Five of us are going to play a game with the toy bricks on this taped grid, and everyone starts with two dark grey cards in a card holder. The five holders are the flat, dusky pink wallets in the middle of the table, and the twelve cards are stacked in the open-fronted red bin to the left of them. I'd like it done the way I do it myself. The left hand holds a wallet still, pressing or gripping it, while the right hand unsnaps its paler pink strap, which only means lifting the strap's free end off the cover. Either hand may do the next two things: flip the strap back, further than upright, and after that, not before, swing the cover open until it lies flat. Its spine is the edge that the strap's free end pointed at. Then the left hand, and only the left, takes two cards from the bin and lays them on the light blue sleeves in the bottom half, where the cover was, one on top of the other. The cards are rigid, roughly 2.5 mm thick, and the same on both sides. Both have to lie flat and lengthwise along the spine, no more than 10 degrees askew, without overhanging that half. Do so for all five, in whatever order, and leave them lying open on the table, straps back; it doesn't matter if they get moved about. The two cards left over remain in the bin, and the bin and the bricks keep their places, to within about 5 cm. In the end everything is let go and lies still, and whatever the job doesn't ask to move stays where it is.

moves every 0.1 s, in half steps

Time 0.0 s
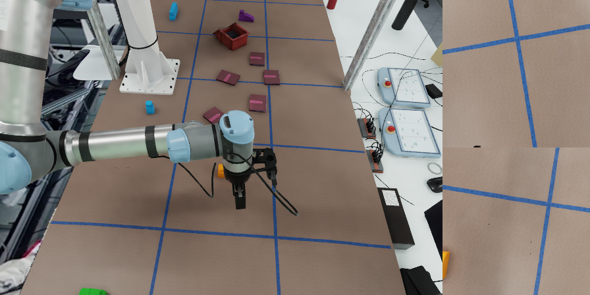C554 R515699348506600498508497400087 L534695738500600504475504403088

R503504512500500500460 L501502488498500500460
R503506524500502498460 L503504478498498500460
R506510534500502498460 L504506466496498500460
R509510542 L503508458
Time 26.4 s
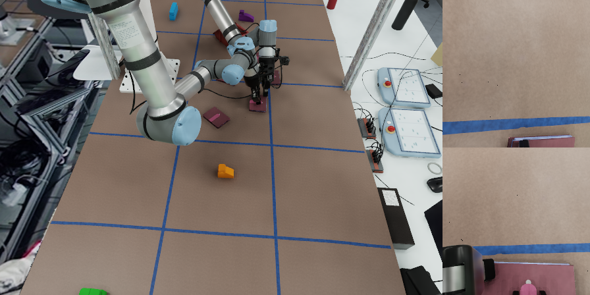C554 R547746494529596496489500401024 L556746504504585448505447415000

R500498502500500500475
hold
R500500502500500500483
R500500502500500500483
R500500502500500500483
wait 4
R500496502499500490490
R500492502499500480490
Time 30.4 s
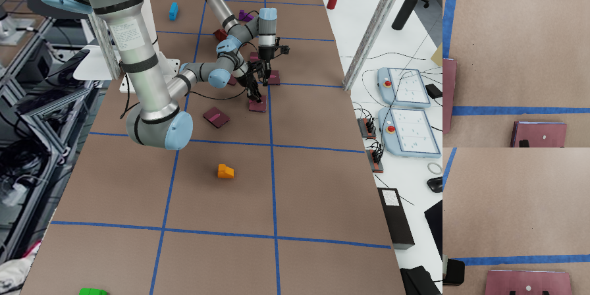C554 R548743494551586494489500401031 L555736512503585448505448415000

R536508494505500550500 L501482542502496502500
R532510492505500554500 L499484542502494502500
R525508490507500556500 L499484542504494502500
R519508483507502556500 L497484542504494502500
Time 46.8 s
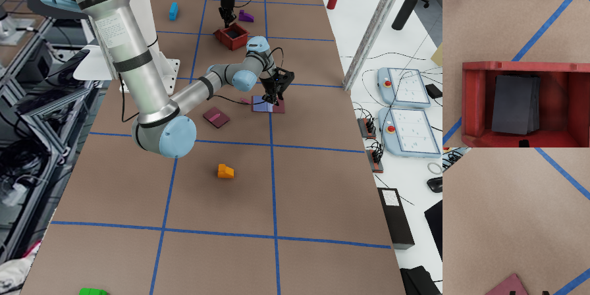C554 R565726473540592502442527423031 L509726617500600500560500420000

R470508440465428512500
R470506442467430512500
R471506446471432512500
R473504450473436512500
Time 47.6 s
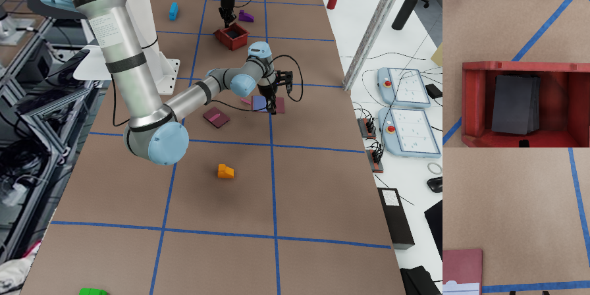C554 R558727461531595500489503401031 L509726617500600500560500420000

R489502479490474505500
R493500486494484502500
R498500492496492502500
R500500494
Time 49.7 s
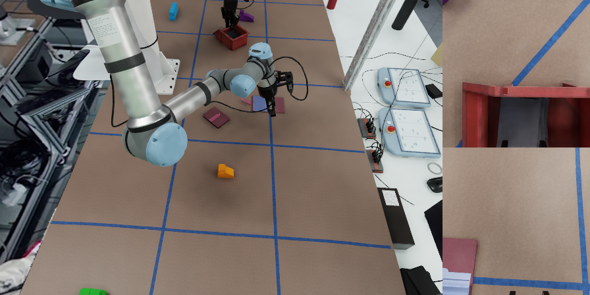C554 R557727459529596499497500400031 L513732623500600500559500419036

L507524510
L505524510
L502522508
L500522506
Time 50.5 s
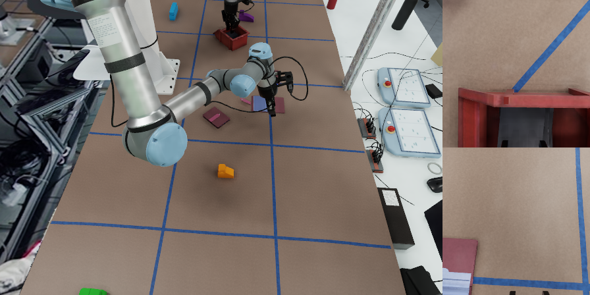C554 R557727459529596499497500400031 L514737624500600500559500419036

L500516502
L500514500
L500512500
L500512500
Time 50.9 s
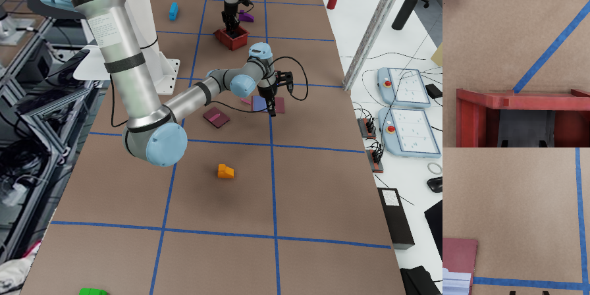C554 R557727459529596499497500400031 L514738624500600500559500419036

L500508500
L500508500
L500508500
L500508500
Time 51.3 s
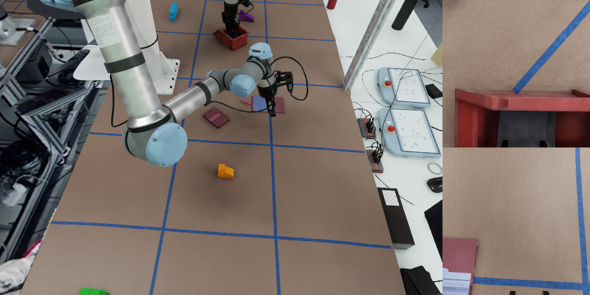C554 R557727459529596499497500400031 L514739624500600500559500419036

L500508500
L500508500
L500510502
L502510502
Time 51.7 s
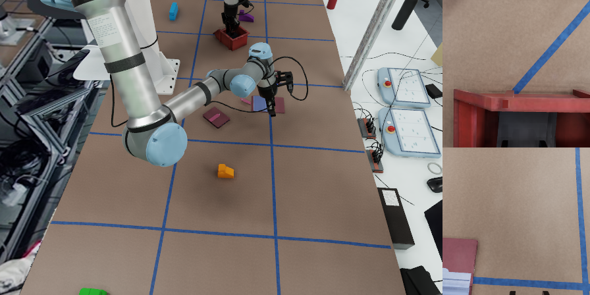C554 R557727459529596499497500400031 L514740624500600500559500419036

L502510502
L500510500
L500506500
L500504500
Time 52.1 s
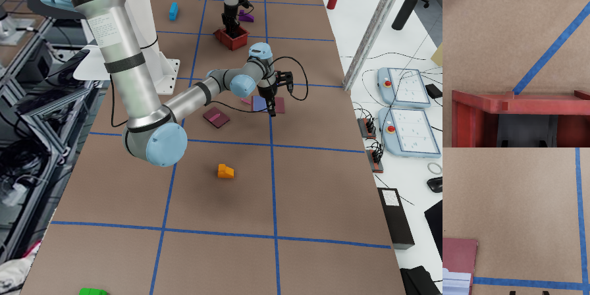C554 R557727459529596499497500400031 L514741624500600500559500419036

hold
hold
hold
hold
hold
hold
L500502500
L500504500
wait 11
L500498500
L500494500
L500494500
L500494500
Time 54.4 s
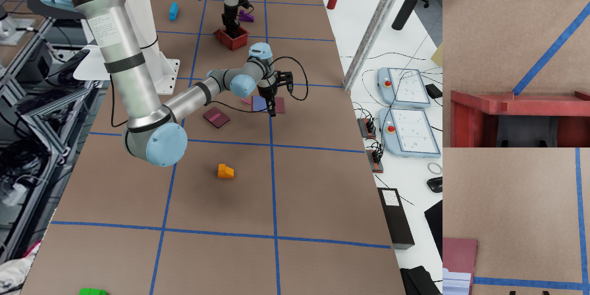C554 R557727459529596499497500400031 L514742624500600500559500420036

L500494500500502500532
L500496500500502500532
L500496500500502500532
L500498500500500500532
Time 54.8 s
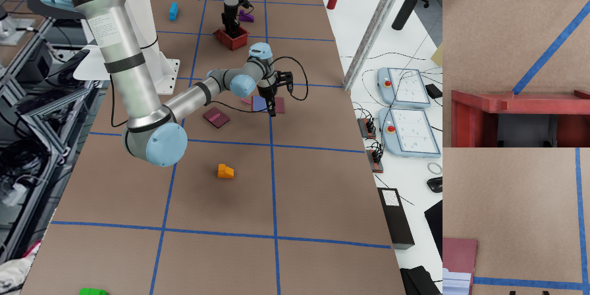C554 R557727459529596499497500400031 L514741624500600500559500419052

L500498500500500500523
L500498500500500500508
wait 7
L502502502
L502504502
L500506502
L500510502
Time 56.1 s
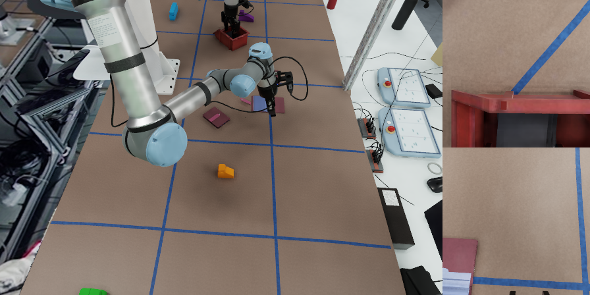C554 R557727459529596499497500400031 L514741624500600500559500419068

L500510502
L500512500
L500512500
L498512500
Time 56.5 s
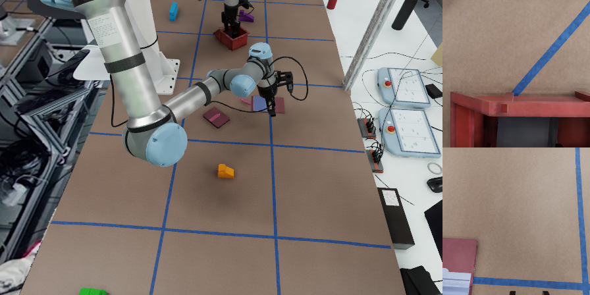C554 R557727459529596499497500400031 L514742624500600500559500419068

L498512500
L498508500
L498506500
L498506498
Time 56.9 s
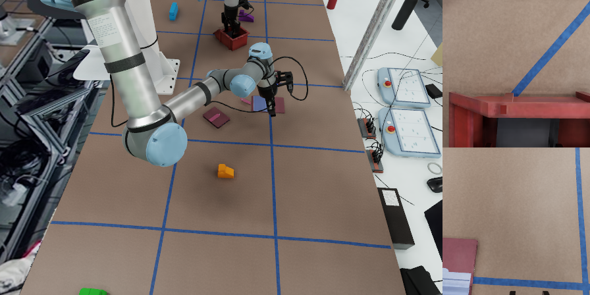C554 R557727459529596499497500400031 L514743624500600500559500419068

L498504498
L498504498
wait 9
L502500502500500498460
L502500502500500498460
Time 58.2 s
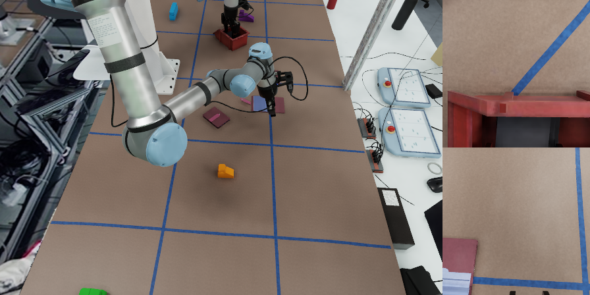C554 R557727459529596499497500400031 L514743624500600500559500419068

L500500502500500500460
hold
L498500502500500500460
L498500502500500500460
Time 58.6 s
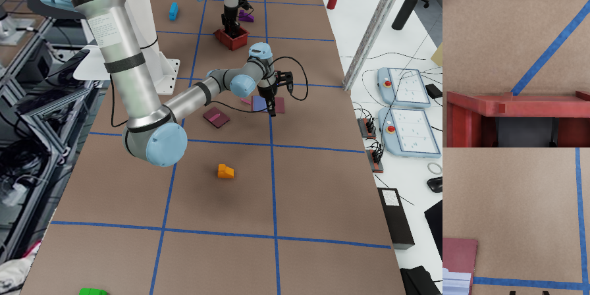C554 R557727459529596499497500400031 L514743624500600500559500419055

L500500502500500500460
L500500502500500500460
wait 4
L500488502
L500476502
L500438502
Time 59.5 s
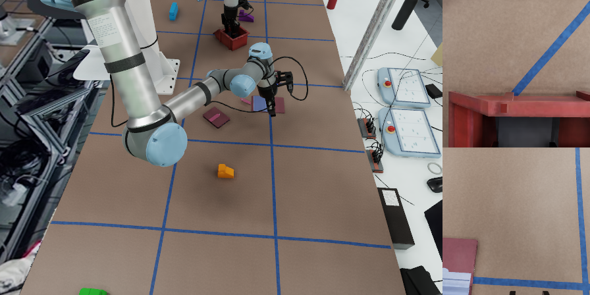C554 R557727459529596499497500400031 L514742624500600500559500419055

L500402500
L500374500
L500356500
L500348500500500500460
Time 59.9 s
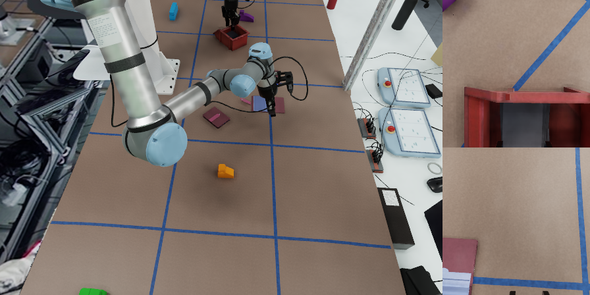C554 R557727459529596499497500400031 L514731624500600500559500419046

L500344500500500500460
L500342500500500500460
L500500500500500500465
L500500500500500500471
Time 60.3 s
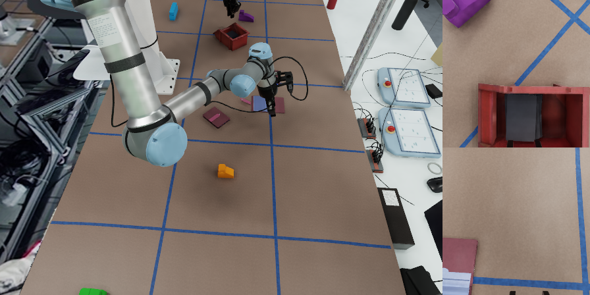C554 R557727459529596499497500400031 L514714625500600500559500419025

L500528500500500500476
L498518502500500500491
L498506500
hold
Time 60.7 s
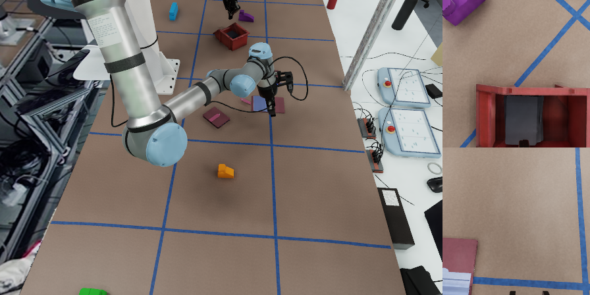C554 R557727459529596499497500400031 L514717625500600500559500419000

hold
hold
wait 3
L500512500500500500540
L500524500500500500540
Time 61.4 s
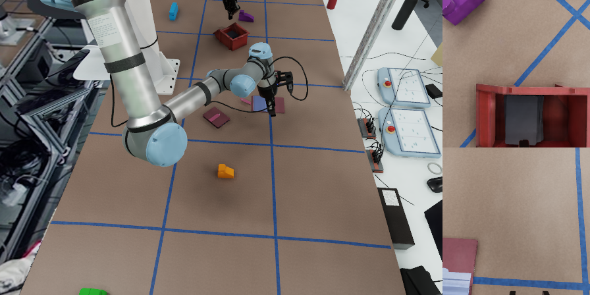C554 R557727459529596499497500400031 L514718624500600500559500419000

L500528500500498500540
L500536502500498500540
L500540500500498500540
L500538502500498500540
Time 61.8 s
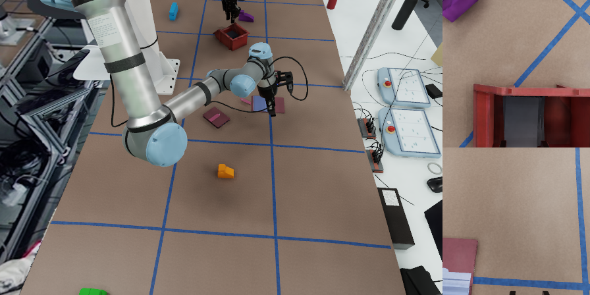C554 R557727459529596499497500400031 L514722624500600500559500419040

L500542500500498500526
L500544502500498500524
L500540502500498500520
L500542502500500500508
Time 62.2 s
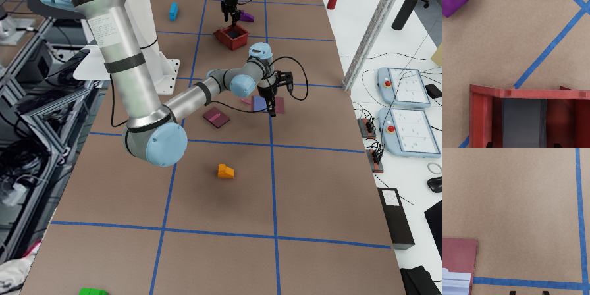C554 R557727459529596499497500400031 L514726624500600500560500420065

L500542502
L500538500
L500538500
L500536500
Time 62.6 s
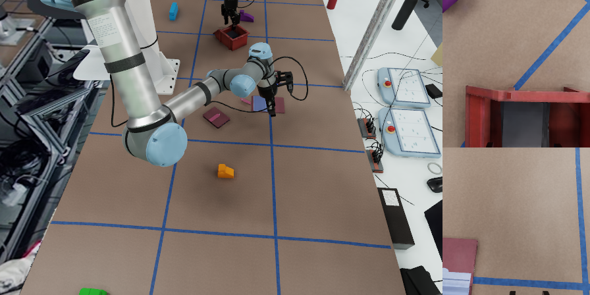C554 R557727459529596499497500400031 L514731624500600500560500420065

L500534500
L502530500
L502528500
L502526500
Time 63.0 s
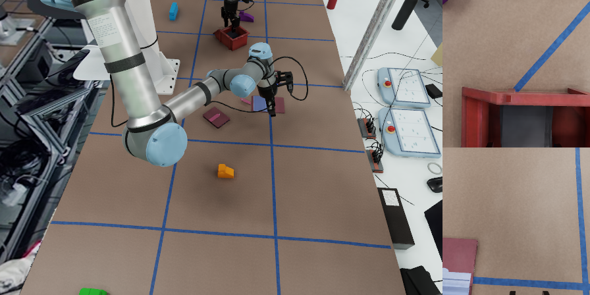C554 R557727459529596499497500400031 L514735624500600500560500420065

L502524500
L500522500
L500522500
L500518500
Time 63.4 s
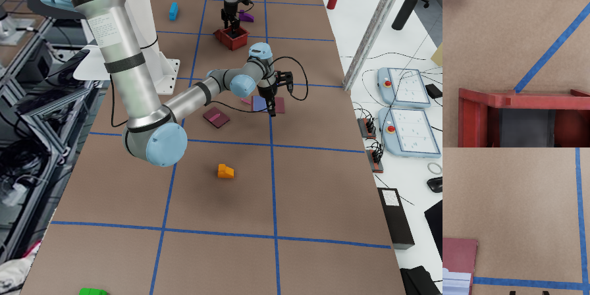C554 R557727459529596499497500400031 L514737625500600500560500420065

L500518498
L502516498
L502514498
L502512500
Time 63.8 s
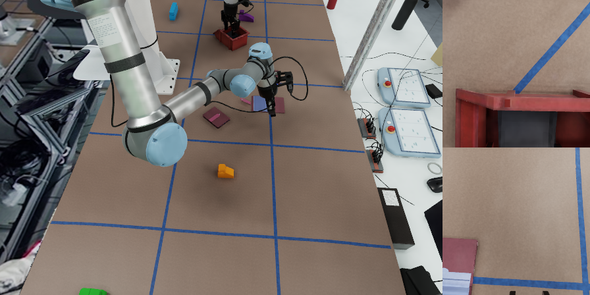C554 R557727459529596499497500400031 L513739624500600500560500420065

L502512500
L500510500
L500510500
L500510500
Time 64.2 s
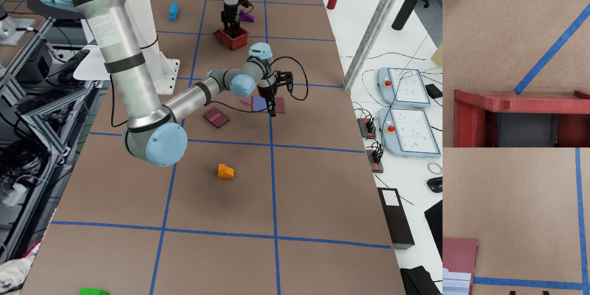C554 R557727459529596499497500400031 L513741624500600500560500420065

L502510500
L502510500
L502510498
L502508498
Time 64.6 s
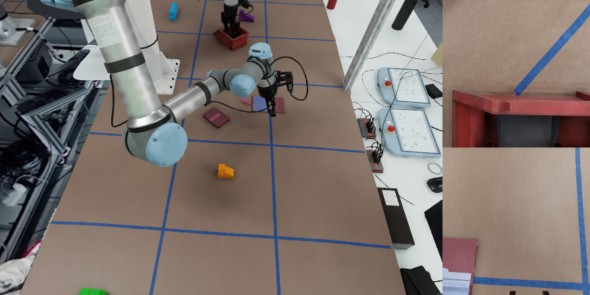C554 R557727459529596499497500400031 L514742625500600500560500420065

L500508498
L500508498
L500508500
L502508500
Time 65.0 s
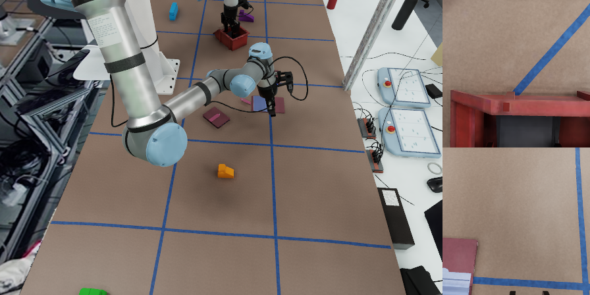C554 R557727459529596499497500400031 L513743624500600500560500420065

L502506500
L502504500
hold
hold
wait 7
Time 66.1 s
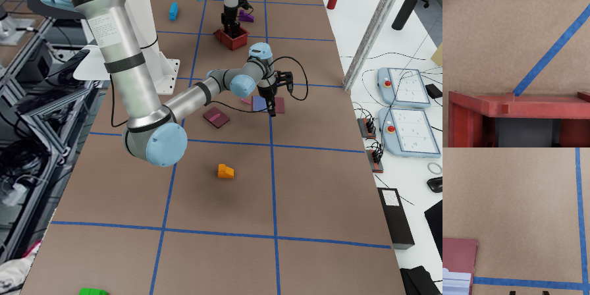C554 R557727459529596499497500400031 L514743624500600500560500420065

L500500500502500500460
L500500500502500500460
L500500500500500500460
hold
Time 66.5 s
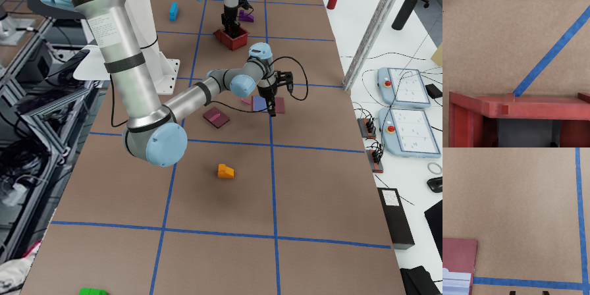C554 R557727459529596499497500400031 L514743625500600500560500420055

L498500498500500500460
L498500498500500500460
L498500500500500500460
L498500500500500500460
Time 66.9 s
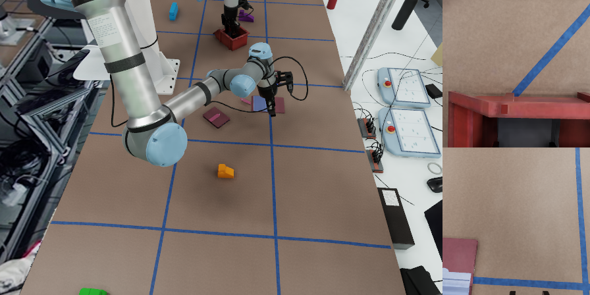C554 R557727459529596499497500400031 L514743624500600500560500420054

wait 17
L500488500
L500476500
L500438500
L502404502
L502376502
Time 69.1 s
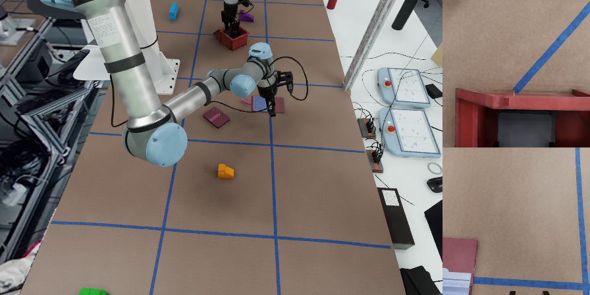C554 R557727459529596499497500400031 L514737624500600500560500420054

L500358502
L500348502
L500344502
L500342502
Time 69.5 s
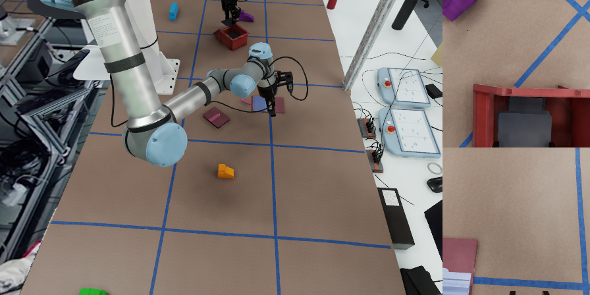C554 R557727459529596499497500400031 L514720624500600500560500420054

L500342500
L500380500
L500418500
L500452500
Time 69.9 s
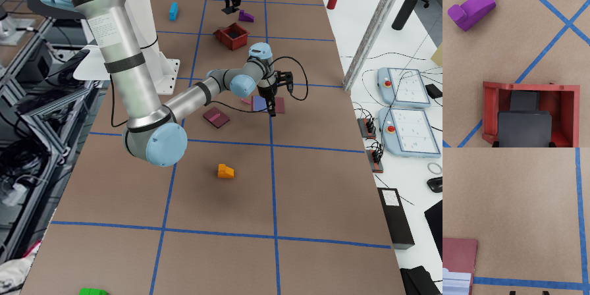C554 R557727459529596499497500400031 L514705624500600500560500420054

L500476500
L500488500
L500494500
L500496500
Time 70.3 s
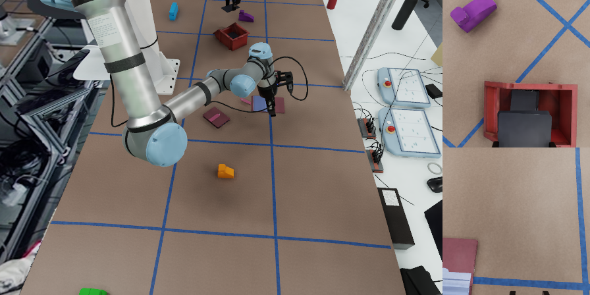C554 R557727459529596499497500400031 L513703624500600500560500420054

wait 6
L504504496
L515514485500496500490
L530530466500492500490
L549550443500486500490
L567570416500482500490
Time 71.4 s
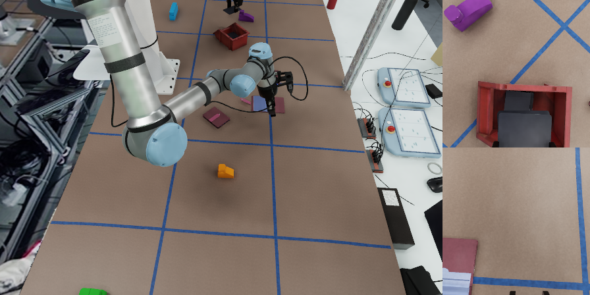C554 R557727459529596499497500400031 L517705621500600500562500422054

L583588389500476500490
L596602362500472498490
L606612335498466498490
L611616311498462498490
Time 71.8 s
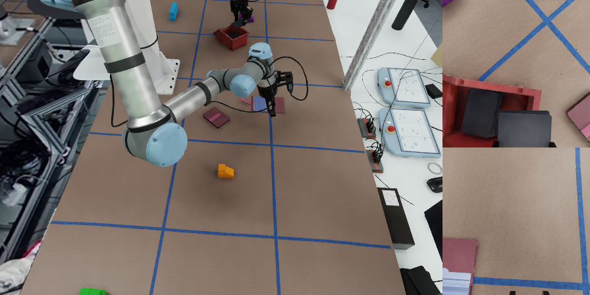C554 R557727459529596499497500400031 L528717606501600500571499429054

L611616287498460498490
L584588329498468498490
L579584315498466498490
L574578297498464498490
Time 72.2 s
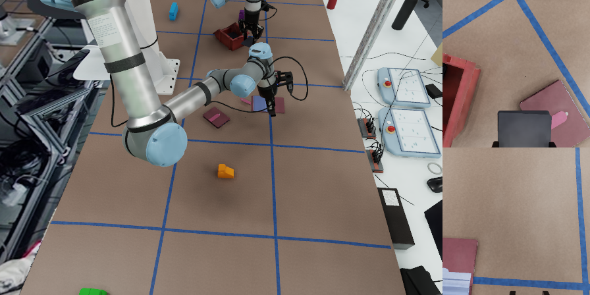C554 R557727459529596499497500400031 L539728586502600499579498439053

L572578269496460498490
L555560312498468498490
L548552297496466498490
L539544287496464500490
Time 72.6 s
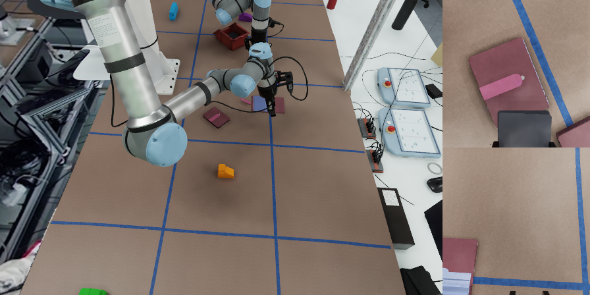C554 R557727459529596499497500400031 L548737559503600498588497453053

L534538268496460500490
L525528252496458500490
L515516253496456500490
L504504263496458498490
